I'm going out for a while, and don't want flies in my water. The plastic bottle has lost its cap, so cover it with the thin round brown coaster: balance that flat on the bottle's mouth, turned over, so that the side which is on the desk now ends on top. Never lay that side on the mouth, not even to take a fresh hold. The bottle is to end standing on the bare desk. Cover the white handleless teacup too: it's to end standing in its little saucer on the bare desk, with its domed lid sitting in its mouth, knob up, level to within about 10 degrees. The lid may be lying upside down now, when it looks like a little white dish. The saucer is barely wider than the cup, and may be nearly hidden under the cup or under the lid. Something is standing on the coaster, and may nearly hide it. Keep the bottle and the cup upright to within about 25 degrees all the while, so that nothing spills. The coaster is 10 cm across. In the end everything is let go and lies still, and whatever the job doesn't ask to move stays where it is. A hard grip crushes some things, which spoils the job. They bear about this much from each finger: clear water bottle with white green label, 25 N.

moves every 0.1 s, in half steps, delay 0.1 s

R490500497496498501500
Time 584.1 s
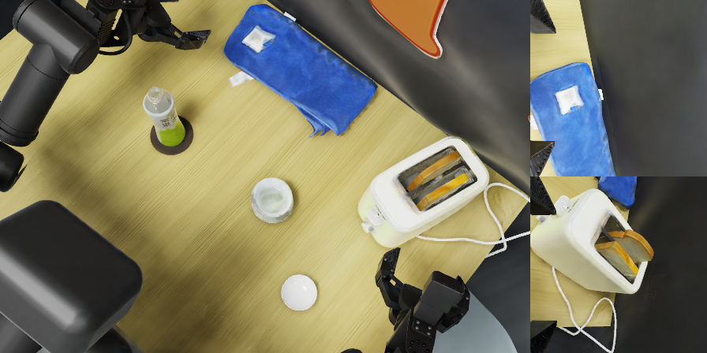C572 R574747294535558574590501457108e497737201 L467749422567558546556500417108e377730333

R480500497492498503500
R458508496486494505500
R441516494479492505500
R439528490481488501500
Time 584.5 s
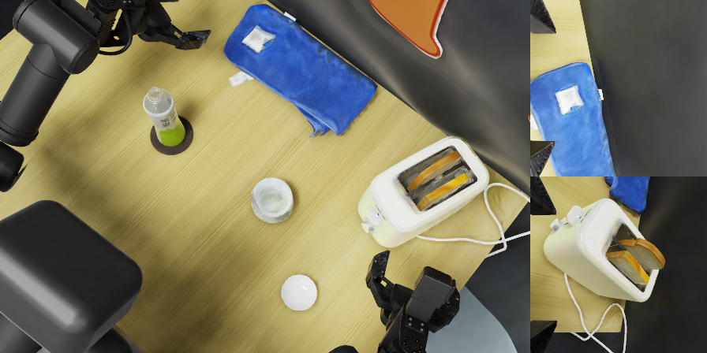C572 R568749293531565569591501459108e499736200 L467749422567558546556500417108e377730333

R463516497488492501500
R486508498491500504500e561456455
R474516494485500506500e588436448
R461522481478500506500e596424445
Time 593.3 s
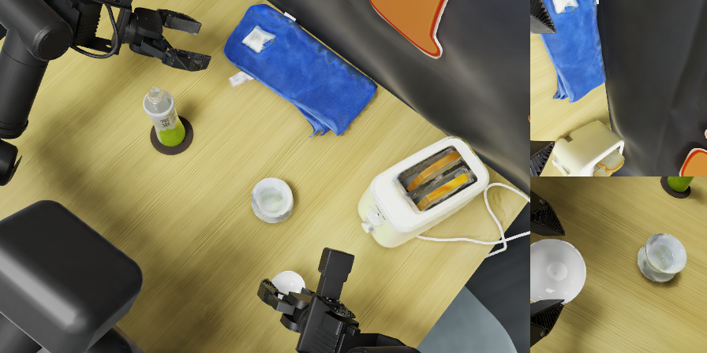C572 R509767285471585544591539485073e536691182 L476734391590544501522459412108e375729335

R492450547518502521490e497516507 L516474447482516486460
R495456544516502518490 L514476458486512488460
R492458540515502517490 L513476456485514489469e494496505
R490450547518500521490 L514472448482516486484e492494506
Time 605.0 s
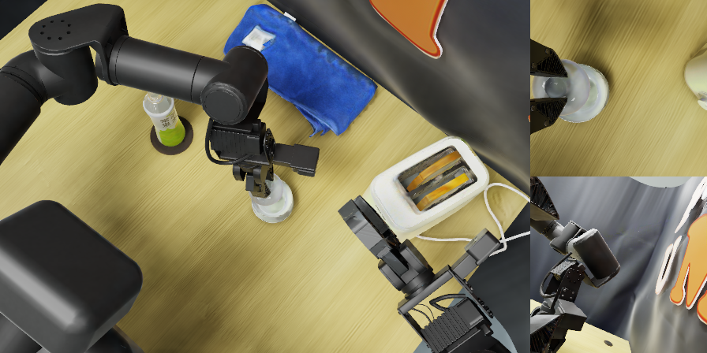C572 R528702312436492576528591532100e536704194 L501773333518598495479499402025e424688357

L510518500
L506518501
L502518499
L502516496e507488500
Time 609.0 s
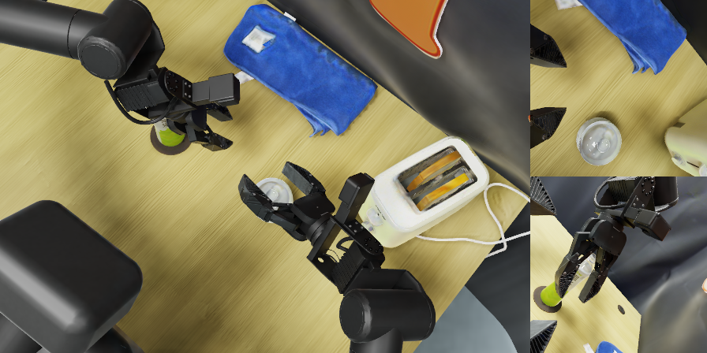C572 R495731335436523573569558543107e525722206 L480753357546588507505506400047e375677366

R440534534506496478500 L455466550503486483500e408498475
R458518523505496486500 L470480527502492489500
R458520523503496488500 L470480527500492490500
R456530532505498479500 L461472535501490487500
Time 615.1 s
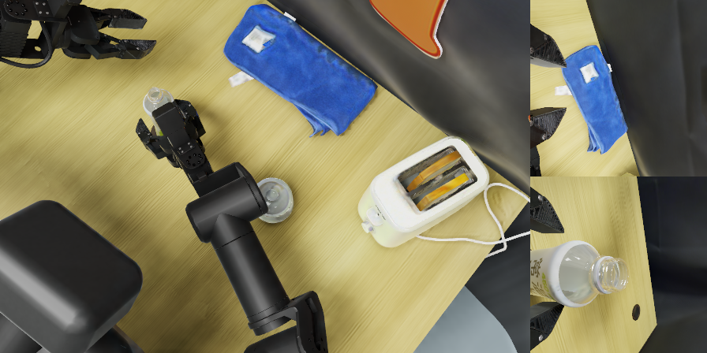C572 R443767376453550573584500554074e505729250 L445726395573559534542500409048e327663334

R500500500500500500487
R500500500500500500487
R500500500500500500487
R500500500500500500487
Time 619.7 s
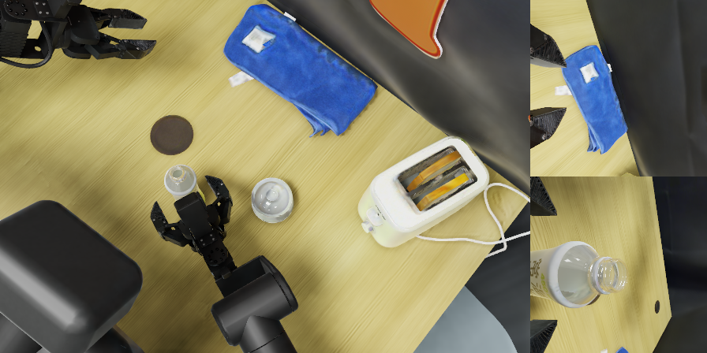C572 R457768335457550575587500550107e520727210 L445726395573559534542500409048e327663334

hold
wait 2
R504496492 L500510497498500504500
R508492484 L500520493496500508500
R518482467 L502542486493502515540
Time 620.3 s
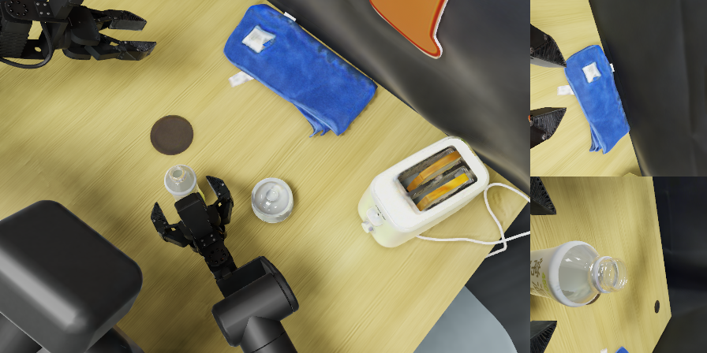C572 R458767334457550575587500550108e522726208 L445728394572562533542500409048e328664336

R524476455 L503560480491502521540
R527478456 L505568476488500524540
R522482459 L506568478489500523533
R517486465 L504558482491502521521
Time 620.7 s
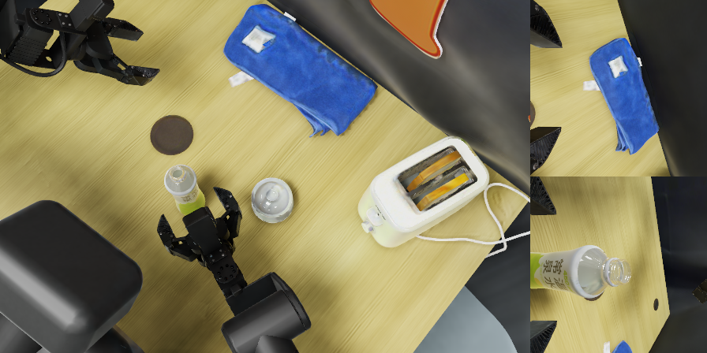C572 R462763326457550575587500550108e525721202 L445742390560575528542500409097e334667343

R514490475 L503560480491502521512
R509492481 L504562482491502521500
R507494485 L505560479490502520500
R503498490 L503560480489500523500
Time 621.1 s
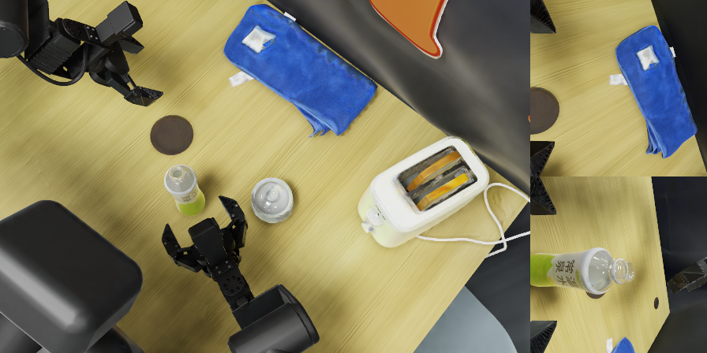C572 R464761322457550575587500550108e527717197 L445754386548585522540500409109e342672351

R500500497 L502566479489500525500
R499500498 L505560479491502521500
L503562480491502521500
L501568477489500523500
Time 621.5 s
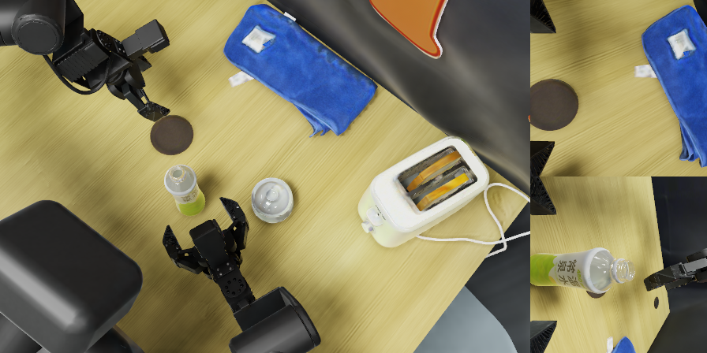C572 R465761322457550575587500550108e528717197 L445765382535592516540501408109e352678357

L504562478490500520500
L500562480489502523500e563542519
L500564480490502524500e568544515
L506558478490500520500
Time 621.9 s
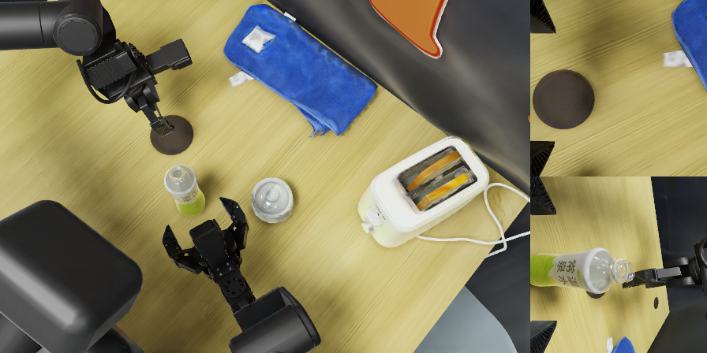C572 R465761322457550575587500550108e528717197 L445780377517598508539501408109e365685361

L501536487494500512500
L500528493495500511500
L499530491495500511500
L502528489495500511500
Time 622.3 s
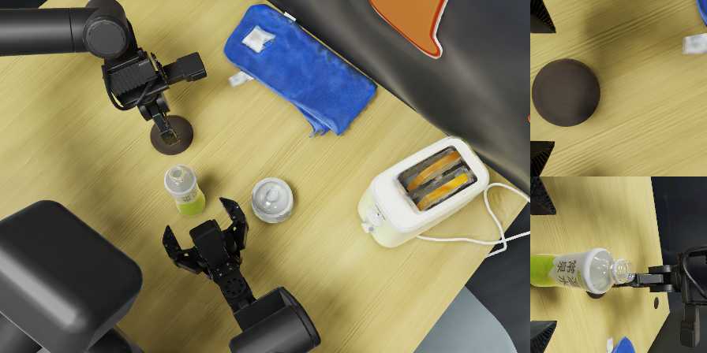C572 R465761322457550575587500550108e528717197 L446787375509600503539500408109e373689363

L498524494497500510500
L501520494497502507500
L499514496
L501514494498500504500
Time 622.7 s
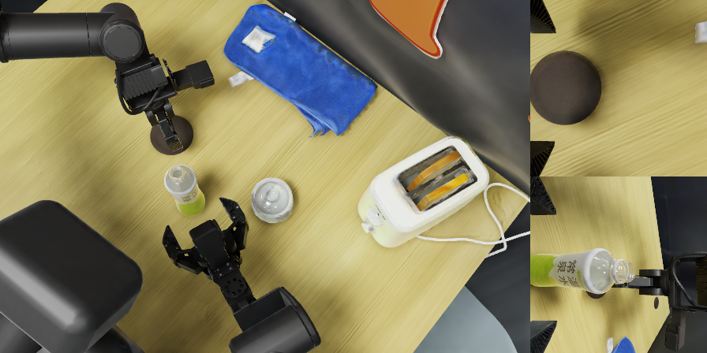C572 R465761322457550575587500550108e528717197 L445791374504600502539500408109e378691363

L499516496497500507500
L501516494497500507500
L500510497
L500504500
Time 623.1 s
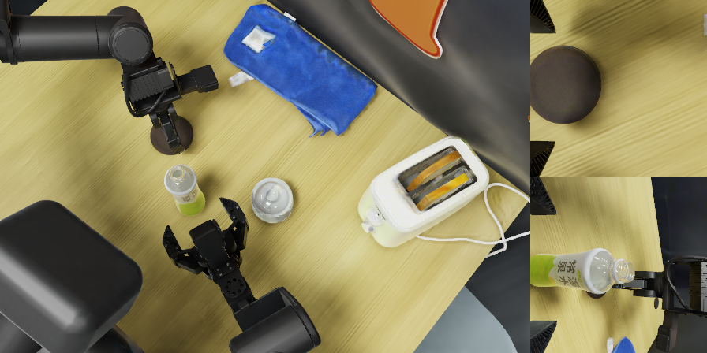C572 R465761322457550575587500550108e528717197 L445793373501600500539500408109e381693363

Le508490504
Le508490504
hold
hold
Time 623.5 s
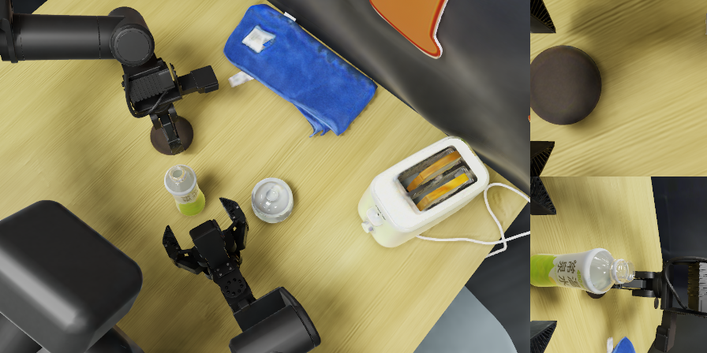C572 R465761322457550575587500550108e528717197 L445794373500600500539500408109e382692364

hold
hold
hold
hold
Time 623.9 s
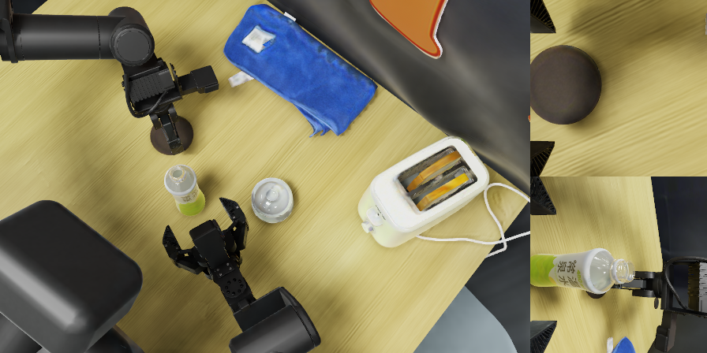C572 R465761322457550575587500550108e528717197 L445794373500600500539500408109e382692364

hold
L500518500
L498532501498502501500
L494534499
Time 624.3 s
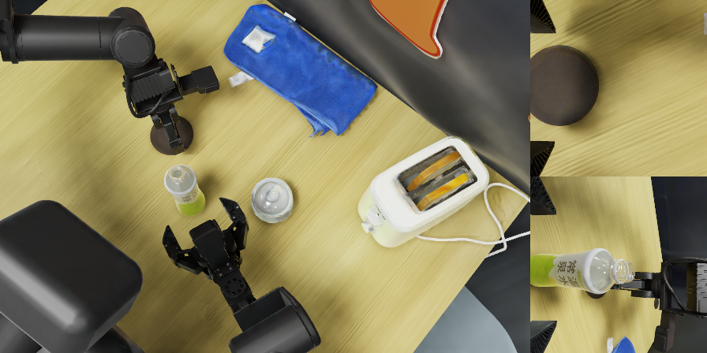C572 R465761322457550575587500550108e528717197 L446796373501600500539500408109e382692364

L494528499
L497524500
L497520500
L497516500
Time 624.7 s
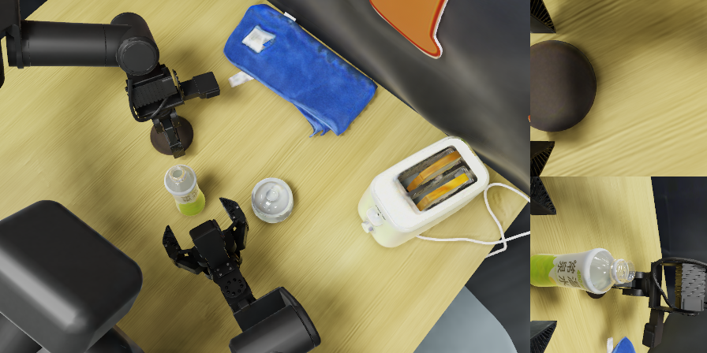C572 R465761322457550575587500550108e528717197 L445801373500600500538500408109e384694363

L497516500
L497518500
L497512500
L497508500
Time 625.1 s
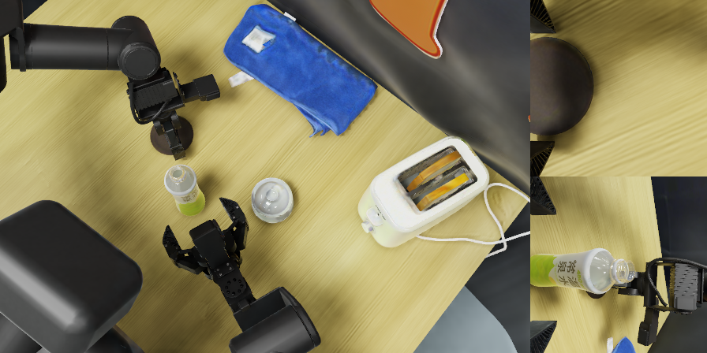C572 R465761322457550575587500550108e528717197 L445804373500600500538500408109e385695363

L500506500
L500506500
hold
hold
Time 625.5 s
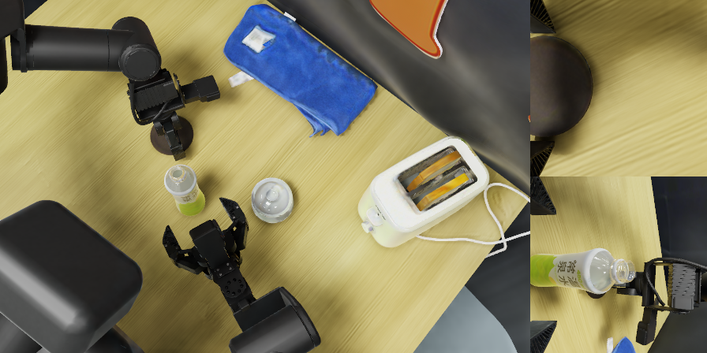C572 R465761322457550575587500550108e528717197 L445805373500600500538500408109e385696362

hold
L497502500501500502495
L499500498501500502495
L499500498500500500495
L500502500500500500506
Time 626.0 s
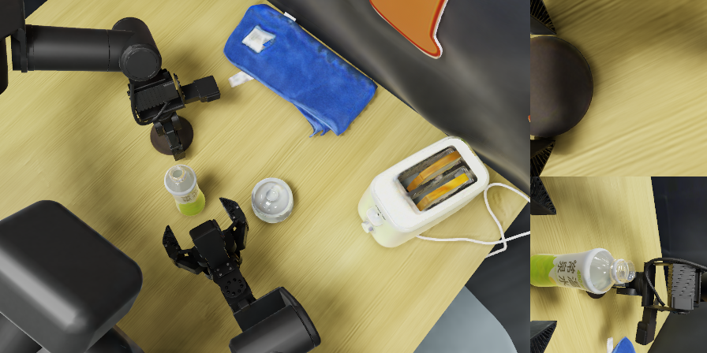C572 R465761322457550575587500550108e528717197 L445805373499600500539500408107e385696362

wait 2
L500500500
hold
L500498500
L500496500
L500496500
L498496501
L498494501500500500506
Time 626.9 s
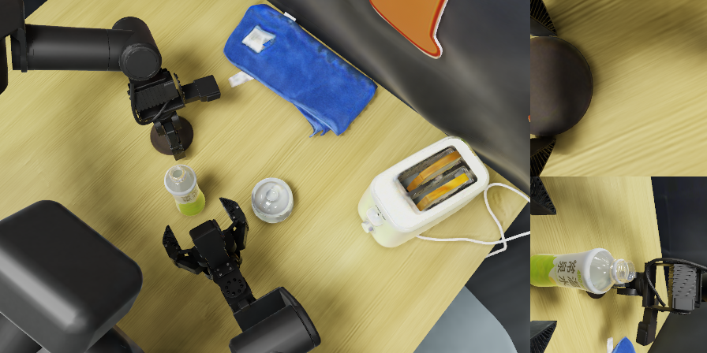C572 R465761322457550575587500550108e528717197 L445804373500600500539500408105e385696362

L497494500
L498496501
L500498500500500500506
hold
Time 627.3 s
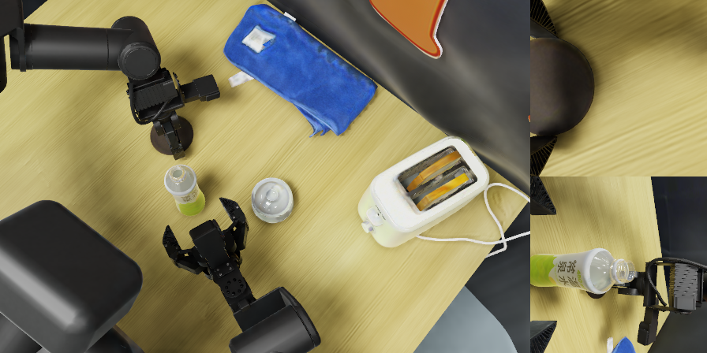C572 R465761322457550575587500550108e528717197 L445804373500600500539500408102e385695363

hold
hold
L500500500500500500506
L500498500
hold
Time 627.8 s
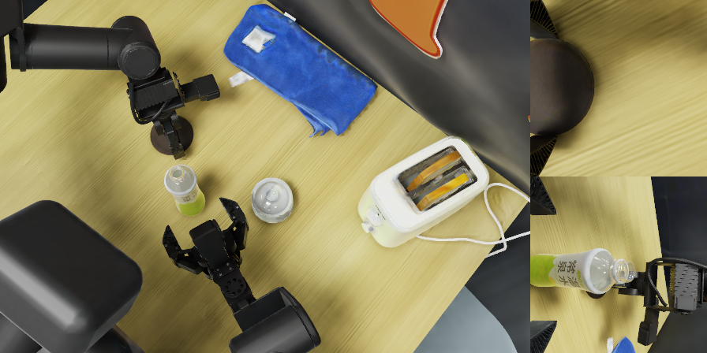C572 R465761322457550575587500550108e528716197 L445803373500600500539500408101e385695363

L500496500
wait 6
R507490500500504503500 L500488500500500500490
R516480498497508507500 L503476500
R539458499497516512500 L516452501505508496490
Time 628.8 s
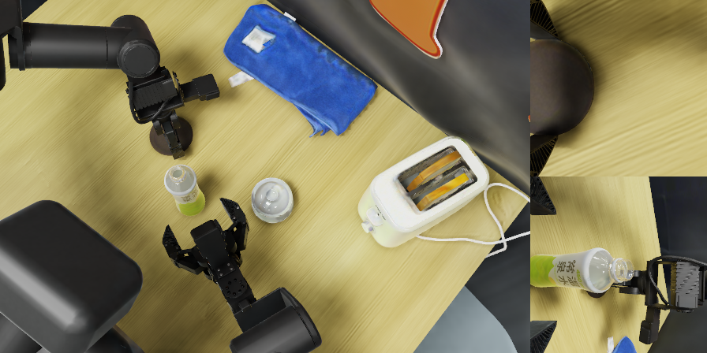C572 R465759321457550575588502548108e528716196 L445802373499600499539500408099e384694363

R556440499496522515500 L529432499509512491490
R572424500496526518500 L548412495511520485490
R579414500495530521500 L558404495514526482490
R584410500498532521500 L567400493516528478490
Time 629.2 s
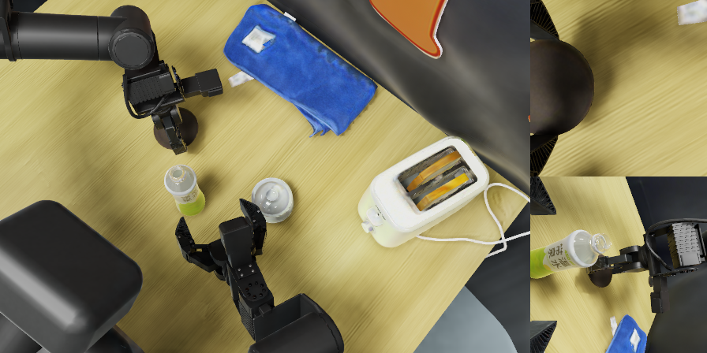C572 R476747320463548580593517533108e531709191 L451787372506600505528503404099e381689364

R582410500498530521500 L568400495516528478490
R580418498495530521500e513452473 L567400493516530478490
R582420500495530521500e512452476 L570400491516530478490
R564446500496524515460 L557414493514524482490
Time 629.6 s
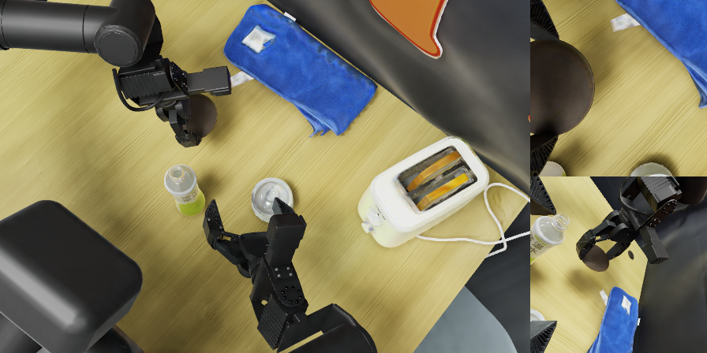C572 R492729320473546585593535511108e535699185 L465767371523596514509512401099e380683366

R550470501499518508460 L548430495514520485490
R539480499497516510460 L542438494511518487490
R529488499497512507460 L528458494506512491490e501472504
R520494500500506503468 L530454498507512490490e501468504
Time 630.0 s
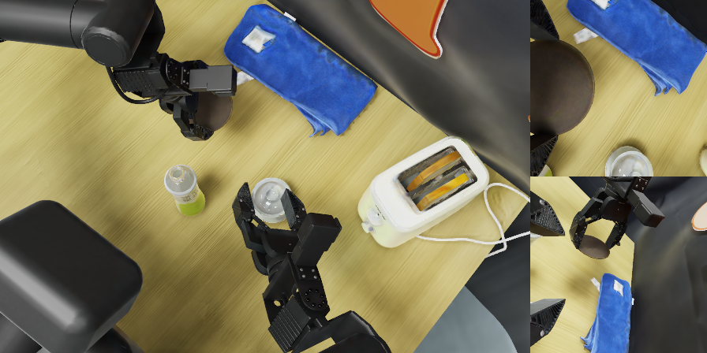C572 R500723319480545587590543499067e536692182 L474753369535592517497520402099e380678367

R517500500498506504478 L534448495510516490490
R517498500499506506489 L542436494512518486490
R513498501 L531458495507514490490
R506500501 L532460489509516489490
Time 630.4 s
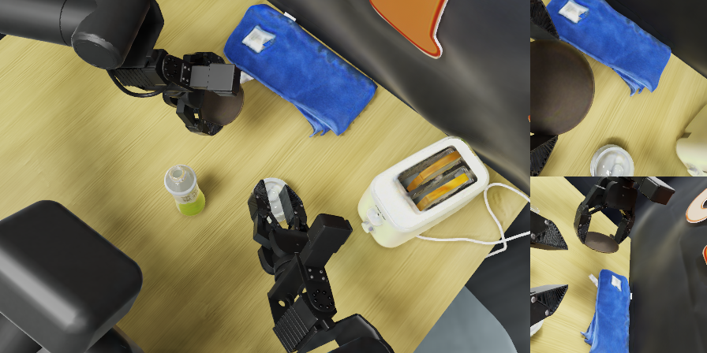C572 R503722319481546587589546495041e536690181 L481743368544588519488527404099e380673367

L540452483512520486490
L534458483511518487490
L530474473511520485490
L531482460513526481490e478498496
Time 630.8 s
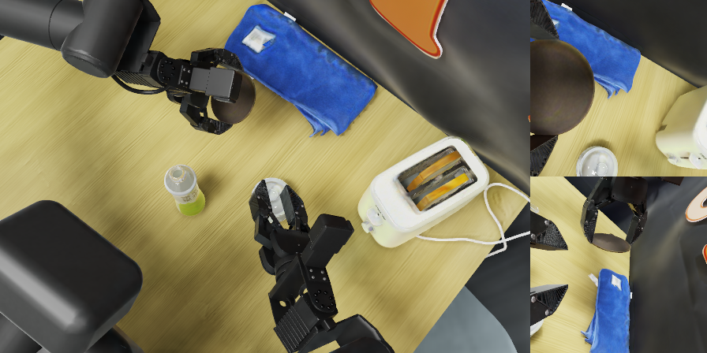C572 R504722319481546587589546495041e536690181 L488735366554582519479536409099e380672367

L528496447514530482490
L524502445515530484490
L524506441514530482490
L522508442514530482490
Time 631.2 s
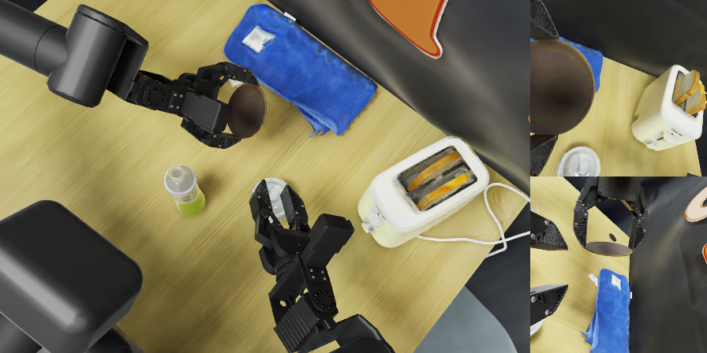C572 R504722319481546587589546495041e536690181 L495732357569570516467550420099e375673366

L522510442514530482490
L522510442514528482490
L518512447511526485490
L516510454509524489490
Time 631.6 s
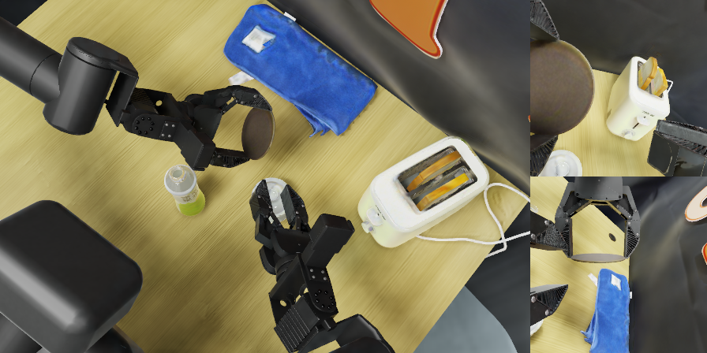C572 R504722319482545587589546495041e536690181 L501732346581557508460565435099e372676365

L513508466509518491490
L510506473507514493490e498518497
L508506477505512494490e498518497
L509506481503508493490
